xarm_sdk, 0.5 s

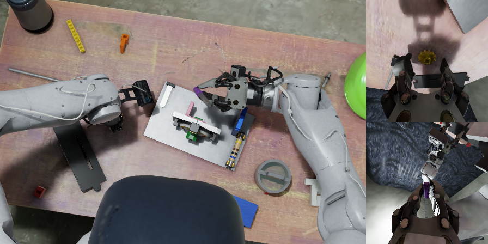R 430 -20 222, -6 100 -7, -89 -9 -45, 14. L 362 207 32, 0 0 -100, -87 -49 0, 66. Camera 181 -15 1303, 15 2 -99, 15 -99 0
right.set_servo_cartesian([430.1, -20.0, 221.9, -98.5, 62.9, -4.0])
right.set_gripper_position(101)
left.set_servo_cartesian([361.7, 207.0, 31.9, 179.9, 0.0, -60.7])
left.set_gripper_position(464)

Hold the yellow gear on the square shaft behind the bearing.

right.set_servo_cartesian([430.2, -20.0, 222.0, -98.6, 62.9, -4.1])
right.set_gripper_position(0)
left.set_servo_cartesian([361.8, 207.5, 18.8, 179.7, -0.4, -60.8])
left.set_gripper_position(469)
